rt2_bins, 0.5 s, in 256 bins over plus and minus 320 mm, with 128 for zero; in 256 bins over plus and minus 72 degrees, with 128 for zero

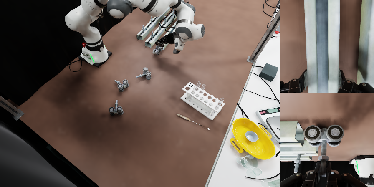R 359 -256 98, -85 -2 -53, 2 -100 1, 12. L 349 197 27, 0 0 -100, -100 -1 0, 57. Camera 843 -1145 870, -36 46 -81, 84 54 -7

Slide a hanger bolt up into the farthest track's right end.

0 127 134 126 127 131 128 255 128 128 128 128 128 128 160
